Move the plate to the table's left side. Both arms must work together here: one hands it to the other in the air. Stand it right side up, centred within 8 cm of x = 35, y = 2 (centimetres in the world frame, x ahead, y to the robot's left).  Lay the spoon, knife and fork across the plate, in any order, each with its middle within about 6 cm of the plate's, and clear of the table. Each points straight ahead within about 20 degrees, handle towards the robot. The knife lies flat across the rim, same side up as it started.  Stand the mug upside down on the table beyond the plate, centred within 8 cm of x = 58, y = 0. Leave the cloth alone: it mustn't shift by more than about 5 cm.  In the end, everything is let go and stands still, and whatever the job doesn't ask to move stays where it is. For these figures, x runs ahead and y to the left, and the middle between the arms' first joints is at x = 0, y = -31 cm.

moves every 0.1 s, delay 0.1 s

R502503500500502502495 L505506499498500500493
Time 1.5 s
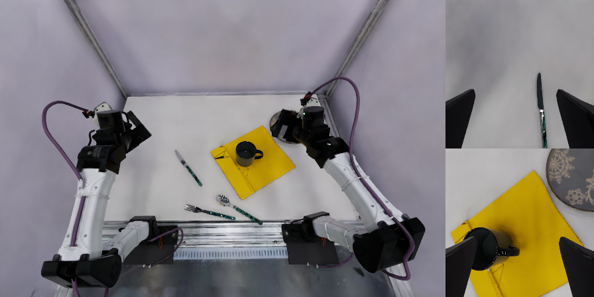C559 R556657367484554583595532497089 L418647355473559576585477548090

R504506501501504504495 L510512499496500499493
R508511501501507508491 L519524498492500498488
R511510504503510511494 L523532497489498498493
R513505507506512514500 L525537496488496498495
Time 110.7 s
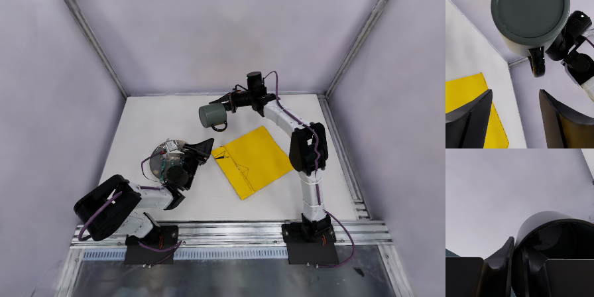C559 R487650394403522509513579439009 L485662359530484594534410473052

R499510504
R499510503
R499510504
R499510503
R499510503
R499510503
R499510503
R499510503
R499510503
R499510503
R499509503
R500506502
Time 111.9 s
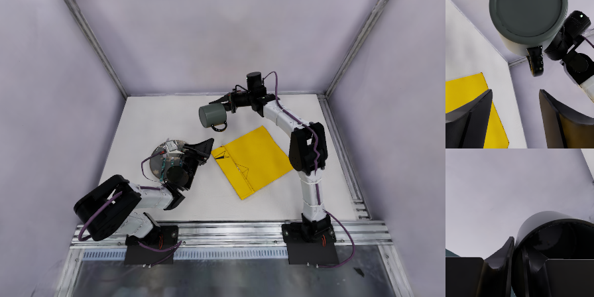C559 R487651394403523509513578439009 L485663359530484594534410473052

R500503501
hold
hold
L503499504498499500500
L506498507496499499500
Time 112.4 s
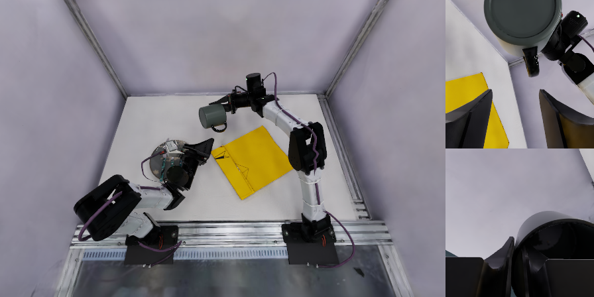C559 R487652395403523509513578438009 L485663359530484594534410474052

L514494516493497497500
L521486523492497495500
L519483522494497495500
L516490520492497496500
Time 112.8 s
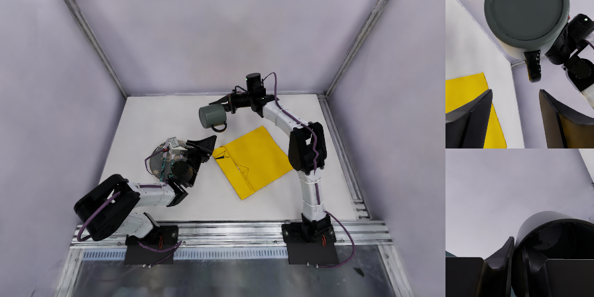C559 R487652395403523509513578438009 L487663362528489595534408479052

L513499517491497498500
L515498517491497498500
L514494516493497497500
L512493513494498497500
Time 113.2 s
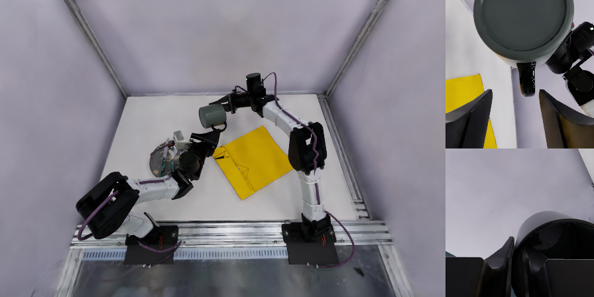C559 R487652395403523509513578438009 L491661367525495597531406486052

L510494511495498497494
L509493510496498498494
R500498500 L509492510497498498495
R500498500 L509490510497498497500
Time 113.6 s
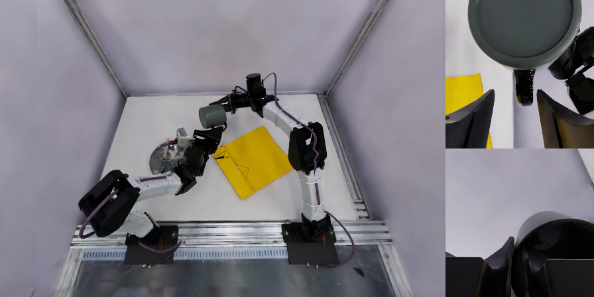C559 R487653395403523509513577438009 L494661371523500597530405493046

R500498500 L508490509498498497500
R500498500 L507490506
R500498500 L505491504
R500498500 L504491503
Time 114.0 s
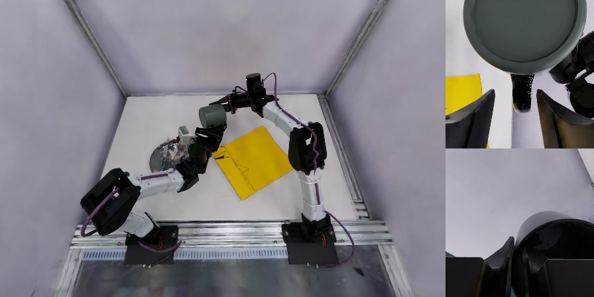C559 R487653395403523509513577438009 L495661372522503598529404497046

R500498500 L504489504
R500498500 L504488504
R500498500 L504488504
R500498500 L504488504
R500498500 L504488504
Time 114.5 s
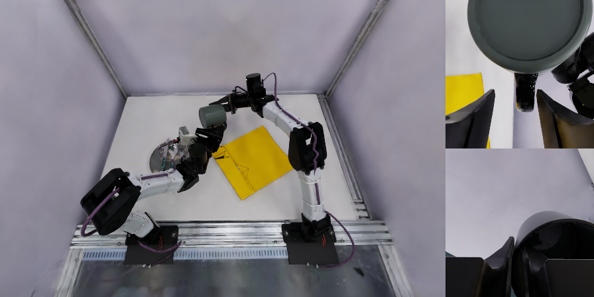C559 R487653395403523509513577438009 L495661372522504598529404497046

R500498500 L503489503
R500498500 L502492502
R500498500 L502492502
R500498500 L502492502
R500498500 L503492502
R500498500 L503492502
R500498500 L502492502
R500498500 L503492502
L502492502
R500498500 L502492502
L502492502
R500498500 L502492502501500499460
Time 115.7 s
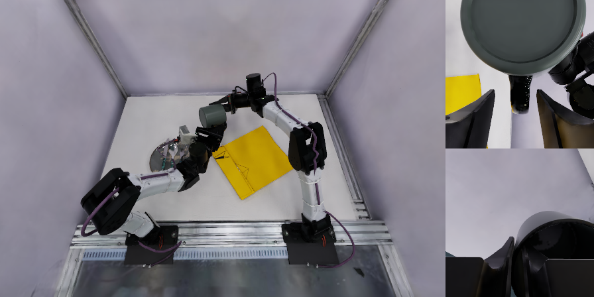C559 R487653395403523509513577438009 L496660373521503598529404497046

L502492502501500499460
L502493502501500499468
L501498501500500501485
L501499500501500502485
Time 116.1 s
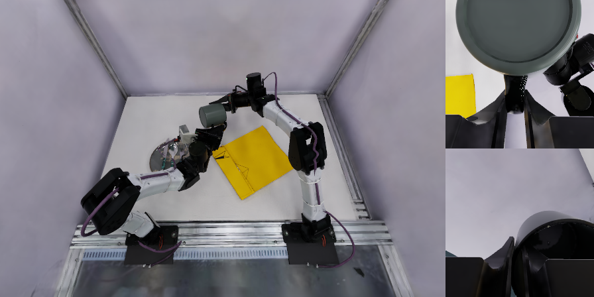C559 R487652395403523509512578438009 L496658373521502598525403496016

L501499500501500503485
L500499501
hold
L501500500
L501500500
L500499500
hold
L501499501
L500500501
L500500501
R500502499500500499537 L501498500
R500503499500500499537 L501497500
R500506499500500499531 L501493501
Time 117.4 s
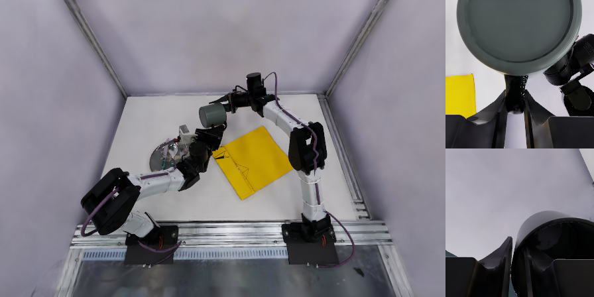C559 R487652395403523510512578438028 L496660373521503598526404498015

R500508499 L500482501
R502509500 L499480502503500500490
R503510500 L499479502503500500490
R511511502 L497479500504500500490
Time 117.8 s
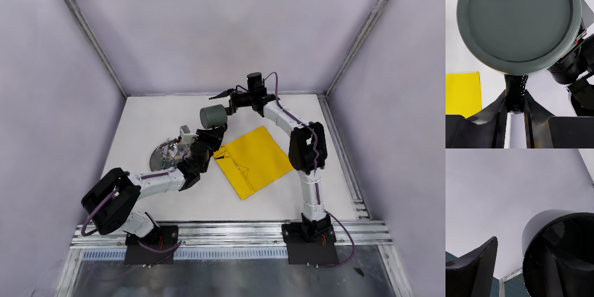C559 R487652396403524510512577438045 L497661373522505597528404499015

R519512504 L495478498504500499490
R529513506 L492477496504500499490
R541514510 L490477495505500499490
R550515512 L489475495506500498490
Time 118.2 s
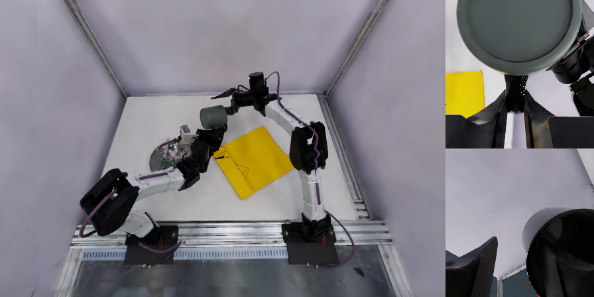C559 R491652397403523510512578439045 L496661372522508597530405501015

R551515510 L487472495507500496490
R536514504 L489470496508500495490
R534512498 L487470499508501497490
R535510495 L485469503508501498490
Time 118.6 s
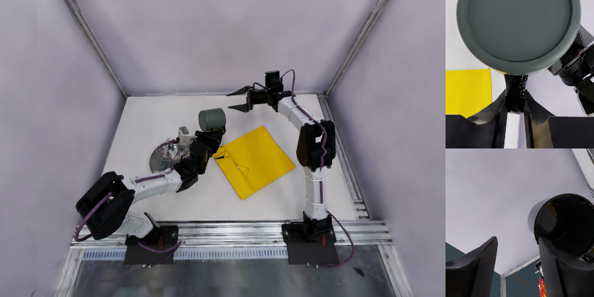C559 R506654401403523512511578438045 L495663371522511597533406504015

R542510494 L483470505507501499490
R547507494 L475476511506503505490
R550505494 L469482516504505510490
R534503492 L474481514505505509490
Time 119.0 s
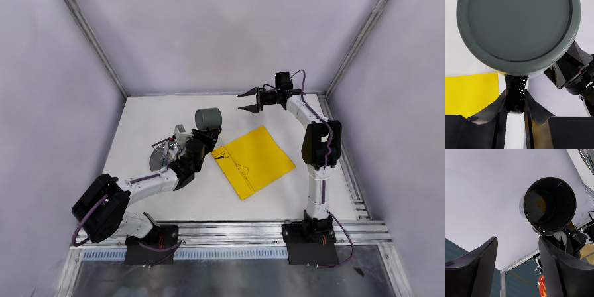C559 R518656402404524512512578438045 L489664373521515597538408506015

R518503490 L474482515504506511490
R506506489499497501500 L477479516504509513490
R501505490499497501500 L482473516506509510490
R501505492 L477469522507508512490
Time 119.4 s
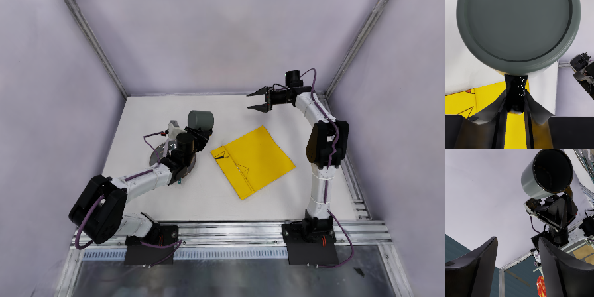C559 R525655402404524513511578439045 L481672376521527594551415513015

R501506493 L478467525508510513490
R500507493498498501500 L483465524509510511490
R500508493497498500500 L479470527508509514490
R500508493497498500500 L477478528507510516490
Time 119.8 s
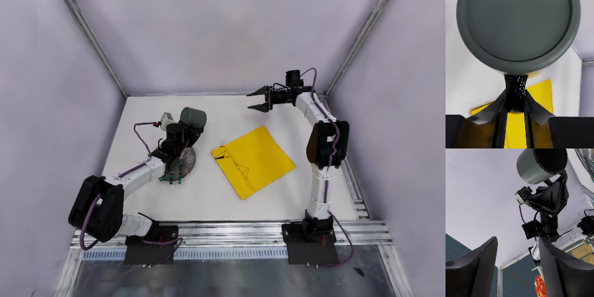C559 R525654401404523512511579440045 L471674382521536591564425515015

R500508494497498500500 L482480525507509514490
R500507494 L477481528506509516490
R500507495 L475481529506510517490
R500506495 L480475529508509514490
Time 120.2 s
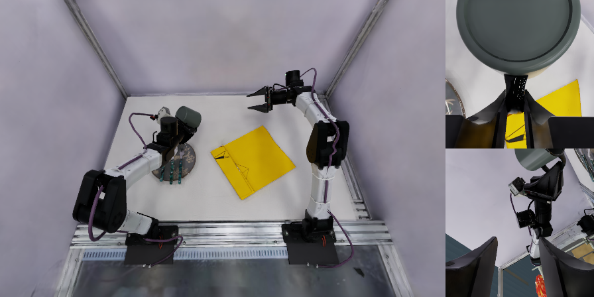C559 R525655401404524512512579439045 L463679386520546586576437516015

R500506496 L475476532508509516490
R500506496 L473480532507510518490
R500506496 L478478531508510515490
R500506496 L473480533508509517490
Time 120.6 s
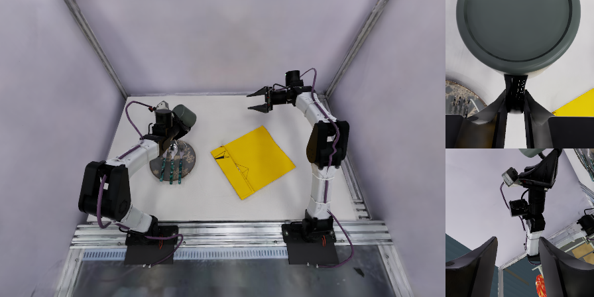C559 R525655401404524512512578439045 L455683392517555582586451514015

R500506496 L471481533507510519490
R500506496 L476478532508509516490
R500506496 L472479535507509517490
R500506496 L469481536506509519490
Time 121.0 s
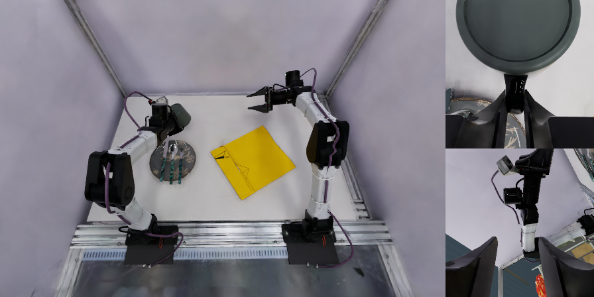C559 R525655400404524512512579439045 L447688397513562577594467511015

R500506497 L474479534507508516490
R500506498 L469482535507508518490
R500506499 L466484534506508520490
R500505499 L471480532507507517490
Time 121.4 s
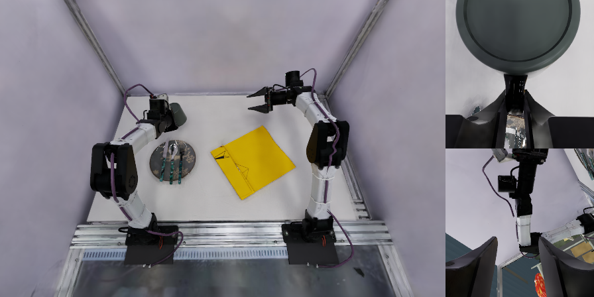C559 R525655400403523511512579440045 L440692402509568573598482505015

R500505499 L473480532508506514490
R500505499 L475480528509505513490
R500505499 L481482526510503509490
R500505499 L486486524511502507490
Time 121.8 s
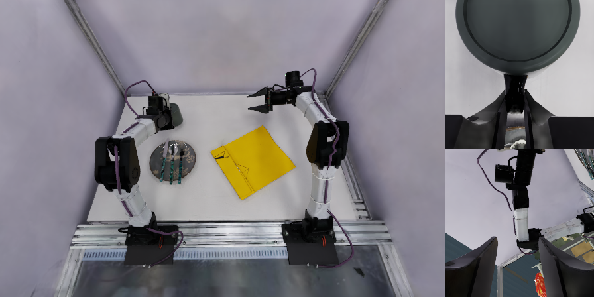C559 R525655400403523511512579439045 L435696405505572569600494499015

R500505499 L489488522512501504490
R500505499 L491489523513501503490
R500505499 L492492523514500502490
R500505499 L492495521514500501490
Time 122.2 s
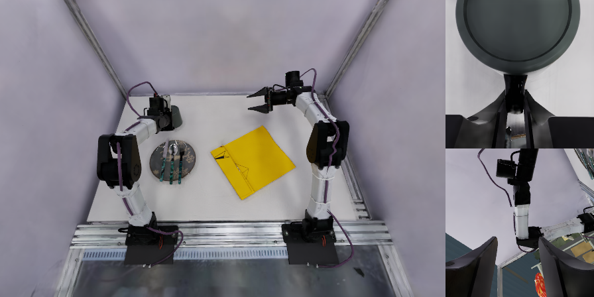C559 R525655400403523511512579439045 L433699406504573568600498497015

R500505499 L492495518512499501490
R500505500 L492497515510499501490
R500505500 L492499512508499501490
R500505500 L492501510507499501490
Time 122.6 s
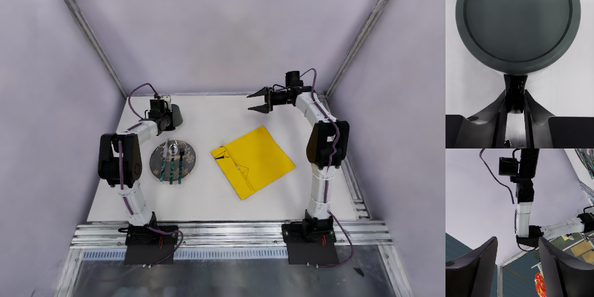C559 R525655400403523511512579439045 L434701409504569572600498497015

R500505500 L492503509507500501490
R500505500 L492502507506500501490
R500505500 L492504506505500501490
R500505500 L492505505504500501490
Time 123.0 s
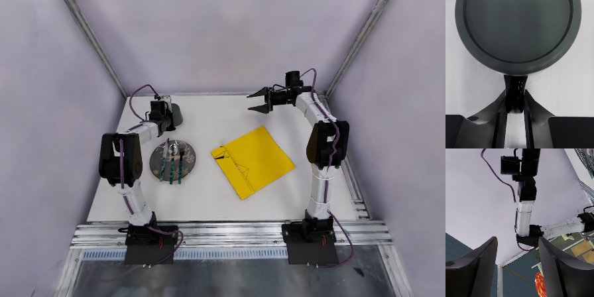C559 R525655400403523510512578439045 L434702410504567574600498497015

R500505500 L492505504503499501490
R500504500 L492504503
R500503500 L492503501
R500502501 L492503501
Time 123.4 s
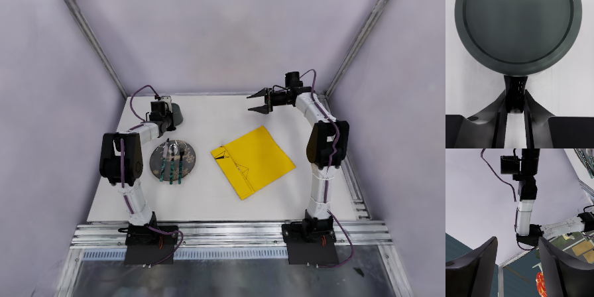C559 R525656399403523510512578438045 L434703411504566575600498497015

L492503501
L492503501
L492503501
L492503501
L493502501
L493502500
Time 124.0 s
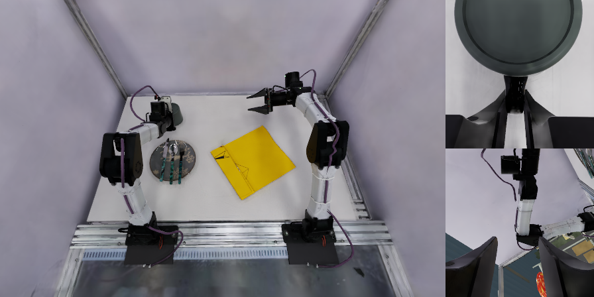C559 R525656399403523510512578438045 L433703411503565576600498497015

L495501499
L497500499
L498500499
L498500499
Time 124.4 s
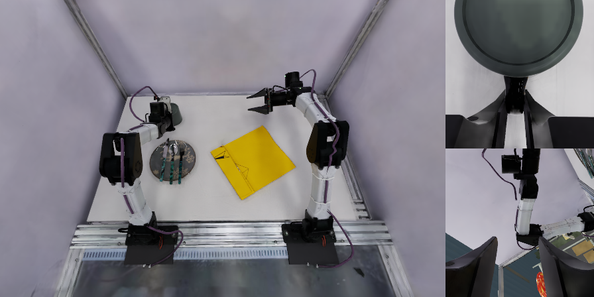C559 R525656399403523510512578438045 L432703411503565576600499497015

L498500499
L498500499
L498500499
L498500499
L498500499
L498500499
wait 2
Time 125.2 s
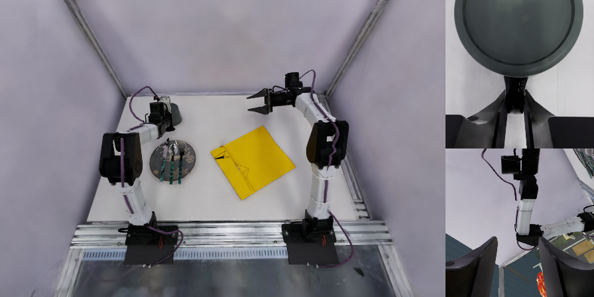C559 R525656399403524510512577438045 L432703411503564576600499497015

hold
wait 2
L501500499500500500536
L500500500500500500536
L501501500500500500532
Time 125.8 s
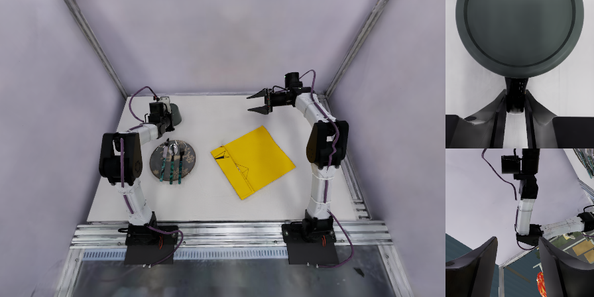C559 R525656399403524510512577438045 L431704411503565576600499497018

hold
L503499499
L503497498
L503483491
L504468484
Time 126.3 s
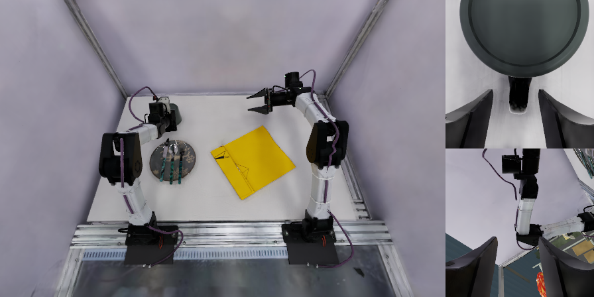C559 R525656400403523510512578438045 L431704411502565576600499498050

L504446474
L505425469
L505418468503501499500
L506425466
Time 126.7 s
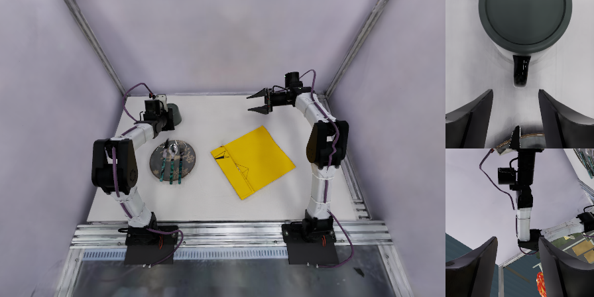C559 R525656400403523510512578438045 L430695406502565576600500498050

L506452471
L507471479497502499500
L507488488
L507494494
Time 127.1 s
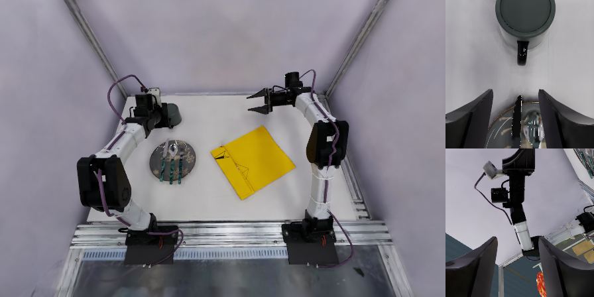C559 R525656400403523510512578438045 L430678397501565576600500498050

L507495498
L507494499
L507494499
L507493499
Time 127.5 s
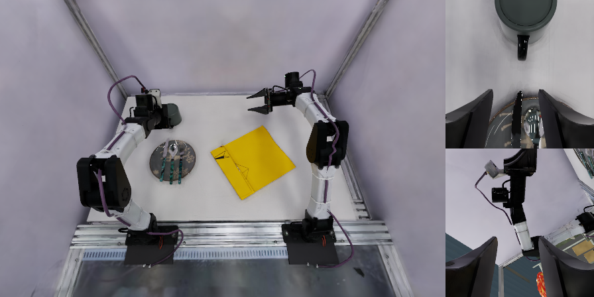C559 R525656400403523510512578438045 L430679396501566575600500498050

L507493500
L507492500
L507492500
L507492500
L507492500
L507492500
L507493500
L506493500
L504493500
L503495500
L504496500
